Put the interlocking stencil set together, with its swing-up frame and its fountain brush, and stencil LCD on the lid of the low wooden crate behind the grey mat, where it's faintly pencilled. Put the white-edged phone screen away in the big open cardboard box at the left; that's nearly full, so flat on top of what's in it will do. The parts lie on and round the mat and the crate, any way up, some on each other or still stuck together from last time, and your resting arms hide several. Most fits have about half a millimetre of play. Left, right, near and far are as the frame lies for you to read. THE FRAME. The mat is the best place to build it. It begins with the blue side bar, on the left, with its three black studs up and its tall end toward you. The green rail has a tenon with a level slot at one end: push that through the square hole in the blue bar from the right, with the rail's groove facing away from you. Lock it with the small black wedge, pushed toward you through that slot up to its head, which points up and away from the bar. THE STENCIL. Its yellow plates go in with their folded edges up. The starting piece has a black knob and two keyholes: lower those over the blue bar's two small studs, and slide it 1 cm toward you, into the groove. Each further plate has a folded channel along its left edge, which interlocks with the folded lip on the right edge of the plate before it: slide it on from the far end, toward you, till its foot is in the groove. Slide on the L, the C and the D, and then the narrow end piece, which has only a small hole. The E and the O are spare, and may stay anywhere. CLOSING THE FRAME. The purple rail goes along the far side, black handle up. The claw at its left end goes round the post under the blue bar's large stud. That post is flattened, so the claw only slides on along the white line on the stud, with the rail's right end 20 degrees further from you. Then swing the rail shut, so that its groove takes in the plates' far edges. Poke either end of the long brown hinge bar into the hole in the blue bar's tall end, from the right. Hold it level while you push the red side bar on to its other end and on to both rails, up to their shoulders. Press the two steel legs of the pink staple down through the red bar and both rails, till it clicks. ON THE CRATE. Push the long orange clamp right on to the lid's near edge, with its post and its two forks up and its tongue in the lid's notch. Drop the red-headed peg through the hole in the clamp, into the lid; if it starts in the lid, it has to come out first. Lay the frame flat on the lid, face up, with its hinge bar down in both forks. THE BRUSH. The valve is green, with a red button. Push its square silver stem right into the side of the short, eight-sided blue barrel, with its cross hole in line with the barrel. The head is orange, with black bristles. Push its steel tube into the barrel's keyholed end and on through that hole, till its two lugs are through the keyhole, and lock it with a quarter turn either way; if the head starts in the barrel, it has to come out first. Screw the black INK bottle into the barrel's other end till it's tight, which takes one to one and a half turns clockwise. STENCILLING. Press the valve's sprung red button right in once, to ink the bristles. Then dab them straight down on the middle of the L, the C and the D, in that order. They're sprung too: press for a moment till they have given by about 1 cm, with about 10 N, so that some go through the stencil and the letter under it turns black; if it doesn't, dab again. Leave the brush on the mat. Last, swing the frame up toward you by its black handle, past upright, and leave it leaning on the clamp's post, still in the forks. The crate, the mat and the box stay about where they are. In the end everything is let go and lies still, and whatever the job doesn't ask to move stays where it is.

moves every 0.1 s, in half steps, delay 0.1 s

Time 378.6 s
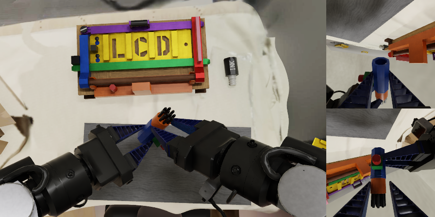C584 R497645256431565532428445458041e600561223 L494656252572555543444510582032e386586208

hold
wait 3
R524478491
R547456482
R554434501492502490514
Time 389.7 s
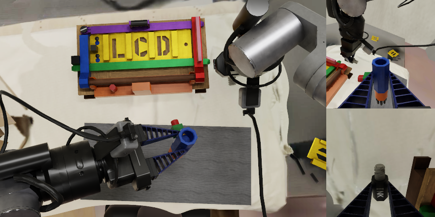C584 R545686292505600499401505491032e567579239 L510636248593526526533476409032e391608192

L483512517527504515490e502506490
L485510513521502511490e502506490
L490508510516502509490e502504492
L494504506510502506490e502502496
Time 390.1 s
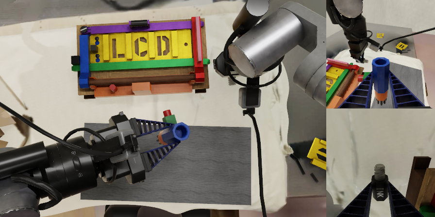C584 R545686292505600499401505491032e567579239 L507639251591531529531498405032e392609190

Le500500498
hold
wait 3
R500468500
R500434500
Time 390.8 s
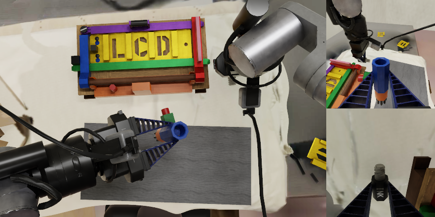C584 R545685292505600498401505491032e569578239 L507639252590531529531500405032e392609190

R492404498504496506490
R484392489505492514490
R483386485505488518490
R481388485505488520490
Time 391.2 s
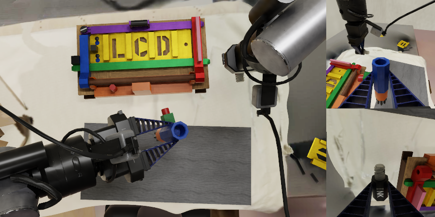C584 R544666291499600501401499488032e579565237 L507639252590531529531500405032e392609190

R479388483507486522490
R481388483509486522490
R477388481511484527490
R477390479513482529490
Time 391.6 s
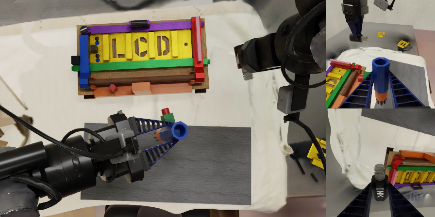C584 R541643287482598505404484478032e592554229 L507639252590531529531500405032e392609190

R477406477515482529490
R475422477517482529490
R475446475515484529490
R477458475515484529490
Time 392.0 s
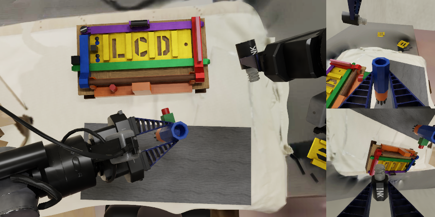C584 R536624283461591512413468463032e603549217 L507639252590531529531500405032e392609190

R477478473517484529490
R479490475519486529490
R479500473517486529490
R479500475517488529490
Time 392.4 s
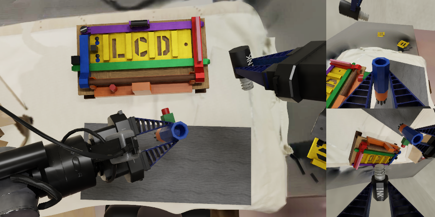C584 R531619278441579517427457447032e610551208 L507639252590531529531500405032e392609190

R479500475519490529490
R481500475521490527490
R481502473521490527490
R481502475521490527490
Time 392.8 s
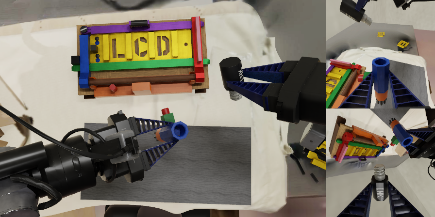C584 R526618273424561522443453433032e615556201 L507639252590531529531500405032e392609190

R481502475521492527490
R479502475521492529490
R479504475521494529490
R483504477521496527490
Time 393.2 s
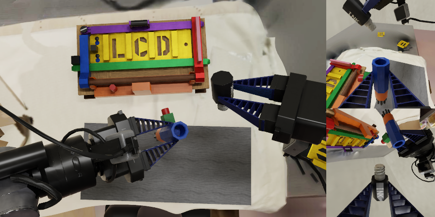C584 R522618267412540525458456421032e617567196 L507639252590531529531500405032e392609190

R483506477523496527490e494606458
R483508479523496527490e482620453
R487506481525500529490
R485506481525500527490
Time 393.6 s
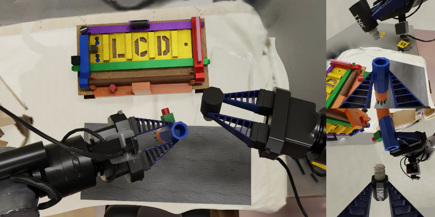C584 R517619262405517526469464412032e614587188 L507639252590531529531500405032e392609190

R483506479523500527490
R483502479525502527490e446594463
R485494479523502527490e442588463
R489488483521504525490
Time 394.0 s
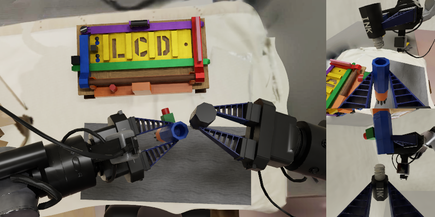C584 R513619256404490526476478405032e605606181 L507639252590531529531500405032e392609190

R492490492515504517490
R492504494506502510490
R494510496504500506490
R494512496504500506490
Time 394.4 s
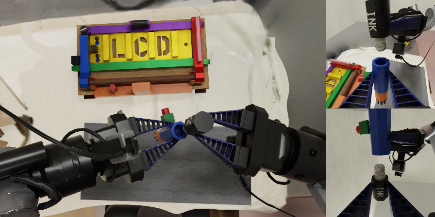C584 R511618254406481527477483404032e599613178 L507639252590531529531500405032e392609190

R492512498504500504490e474522495
R490512496504500504490e474522495
R494510498504502506490
R498508498
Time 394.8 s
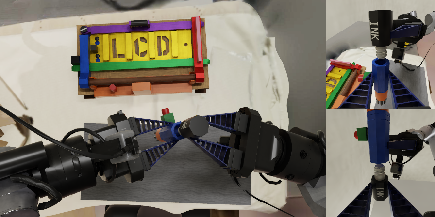C584 R510621253406476526477486404032e594617178 L507639252590531529531500405032e392609190

hold
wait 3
R498500502
R496500502500498504490
R496500502
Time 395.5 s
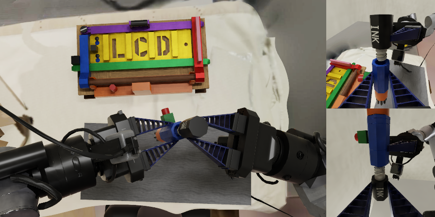C584 R509622253407475526477486404032e593618178 L507639252590531529531500405032e392609190

hold
hold
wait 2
R498506500
R496512498
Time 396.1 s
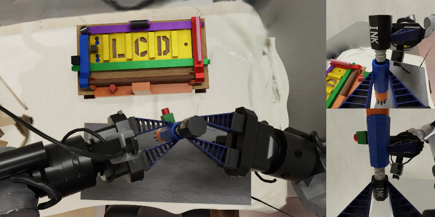C584 R509622253407474525478486404032e592619179 L507639252590531529531500405032e392609190

R496508500
R496508500
R496512500
R496512498
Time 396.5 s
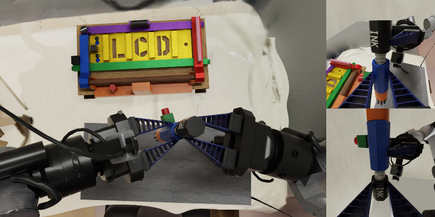C584 R508623253407474525478486404032e591619179 L506639252590532529531500405032e392609190

R496514498
R500500500 L502496500
R500500500500500500490 L502496498
L502500500
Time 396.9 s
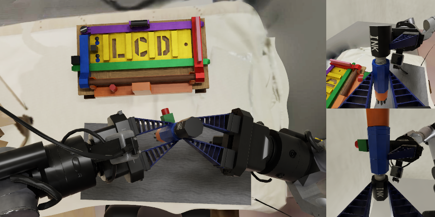C584 R508624253407474525478486404032e591620179 L507639252590531529531501405032e392609190

L500502500
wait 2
R500502500
R500504500
R500506500
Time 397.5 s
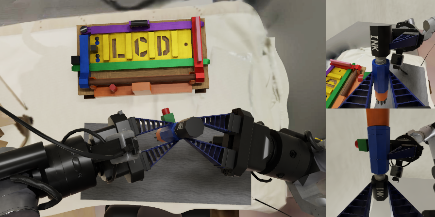C584 R508624253407473525478486404032e590620179 L507639252590531529531501405032e392609190

R498508500
R498510500
R498510500
R498506500
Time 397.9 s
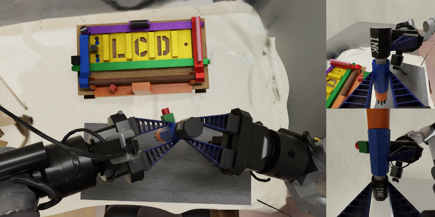C584 R508626253407473525478486404032e590620180 L507639252590531529531500405032e392609190

hold
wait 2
R500502500500500500514
R500502500500500500512
R500502500500500500509
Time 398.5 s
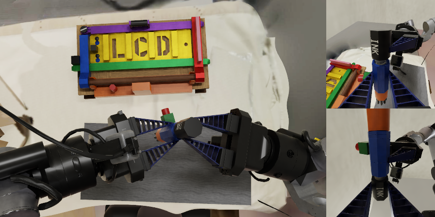C584 R508626253407473525478486404043e589621180 L507639251590531529531500405032e392609190

hold
hold
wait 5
R528506491500500496500
R557510485500500492500
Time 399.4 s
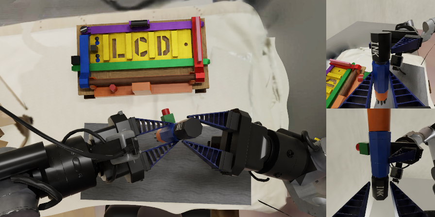C584 R509626252407474524478486403043e591620179 L507639251590531529531500405032e392609190

R544510492500502494500
R522494499503500482508
R518482499508498468508
R520472499510496462500
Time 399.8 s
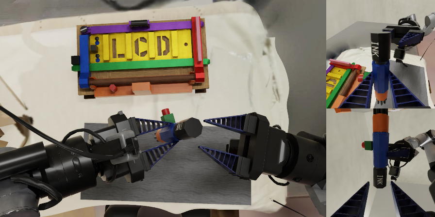C584 R516627251404484524477490403048e597615178 L507639251590531529531500405032e392609190

R514474497508496462500
R512474497510494464500
R512476497510494464500
R510478498510492464500
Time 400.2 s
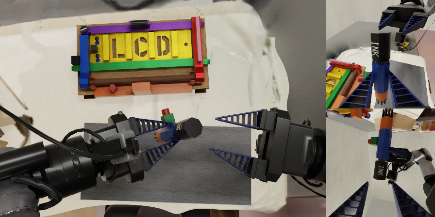C584 R519623251403509521479502402050e609601178 L507639251590531529531500405032e392609190

R508478498510490464500
R506480500510490464500
R502480500510490464500
R500482500508488464500
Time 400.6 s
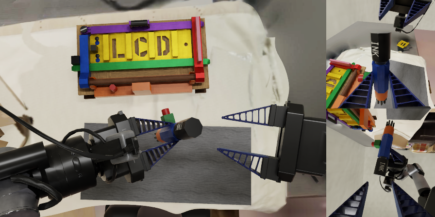C584 R522619251407533516487513402050e616584183 L507639251590531529531500405032e392609190

R498484498508488464500
R496486500508486464500
R492486500508484464500
R490488502508484466500
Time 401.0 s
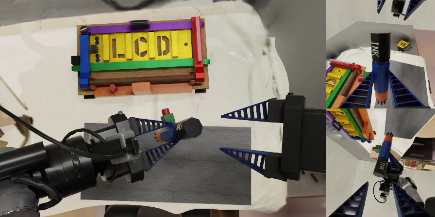C584 R522617251418556511501519402050e618570191 L507639251590531529531500405032e392609190

R488490501506484466500
R484490503504482466500
R480490503506482466500
R482492505506482466500
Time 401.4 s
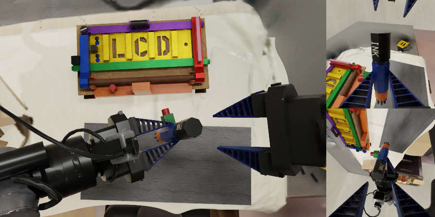C584 R519616252435575504517520404050e614565203 L507639251590531529531500405032e392609190

R480492503504480468500
R480494507501482472500
R482496507501486476500
R486496505501488480500
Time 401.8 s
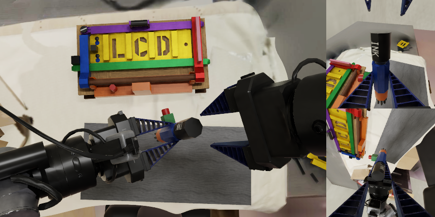C584 R516615252453588498534516407050e604564218 L507639251590531529531500405032e392609190

R486496503499488482500
R488498503499490482500
R488498505499490482500
R490498504499492486500
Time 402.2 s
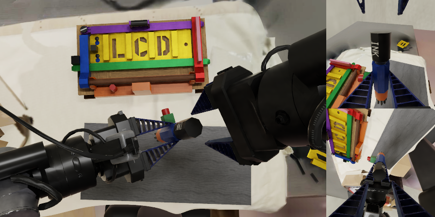C584 R513615253468595493545509411050e595563228 L507639251590531529531500405032e392609190

R494498502514454497500
R498500502528414505500
R498500502530402507500
R500500500530402507500
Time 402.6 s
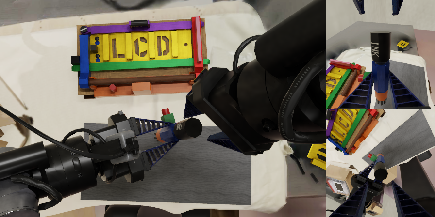C584 R512615253471596493578519441050e589563232 L507639251590531529531500405032e392609190

R498498500530402507500
R498498500528404507500e490486508
R498498500528402507500e492480504
R502500502530404507500
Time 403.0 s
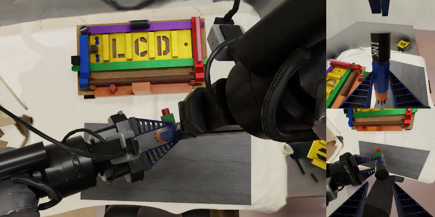C584 R512615253471595493594530516050e586563234 L507639251590531529531500405032e392609190

R500500500530404507500
R498500498530402507500
R498500498530402507500e504488498
R500500498530400507500e508482494
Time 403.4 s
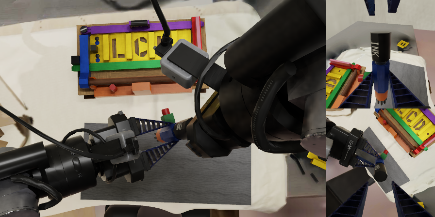C584 R512615254471595493554522581050e585562234 L507639251590531529531500405032e392609190

R502498498530402507500
R500500498530402507500
R500500498530402507500
R500500498530402507500
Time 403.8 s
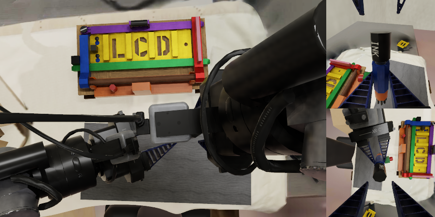C584 R512615254471596493480502598050e586561234 L507639251590531529531500405032e392609190

R500500498516446505500e514490493
R502500498502490502500e510486494
hold
hold
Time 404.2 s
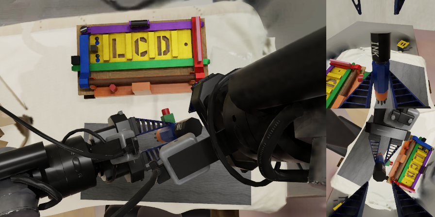C584 R513615254471596493450492586050e588561233 L507639251590531529531500405032e392609190

hold
R498506498
R496512498500502498500 L500500500500500498490
R496508498
R496502496 L500504498
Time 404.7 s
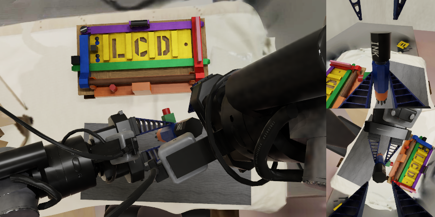C584 R512616253472596493450492586050e588561233 L507638252591530529531501405032e392609190

L500504498
hold
hold
hold
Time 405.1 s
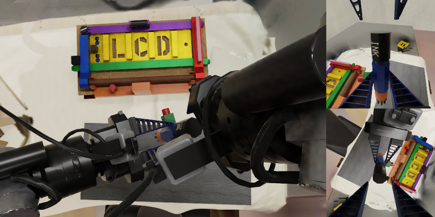C584 R512616253472596493450492586050e588561233 L507639252591531529531500405032e392609190

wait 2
R504514502495500512500
R506526502493498522500
R508522502493500516500
R500516500498502508500
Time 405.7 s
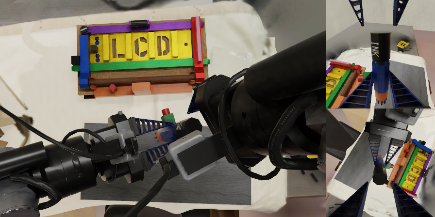C584 R513620253463592489450490586050e592565230 L507639251591531529531500405032e392609190

R494518500
R496520498498500502500
R494516496
R496514500498500502500
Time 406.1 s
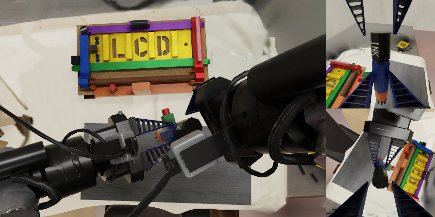C584 R512623253461591489451489586050e593567229 L507639251591531529531500405032e392609190

R496514500
R496514500
R496512498e498520500
R498508498500500502460e500518498
